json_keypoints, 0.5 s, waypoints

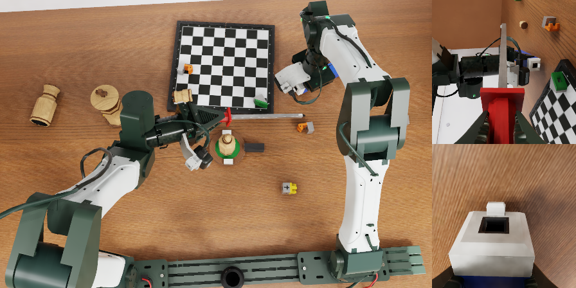R 470 -230 31, 5 -6 -100, 92 40 2, 34. L 318 16 175, 29 -93 -22, -5 22 -97, 20. Camera 8 26 895, 33 0 -94, -5 -100 -1
{"right": {"points": [463.6, -223.6, 150.9, 444.9, -241.1, 30.6, 494.2, -219.5, 31.8]}, "left": {"points": [283.0, 128.0, 201.5, 316.8, 20.6, 155.4, 318.9, 12.0, 194.2]}}

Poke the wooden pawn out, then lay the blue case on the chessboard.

{"right": {"points": [461.2, -220.4, 137.1, 455.4, -233.2, 17.5, 473.6, -224.8, 17.4]}, "left": {"points": [283.0, 128.0, 201.4, 317.3, 18.5, 165.0, 318.4, 14.2, 184.5]}}
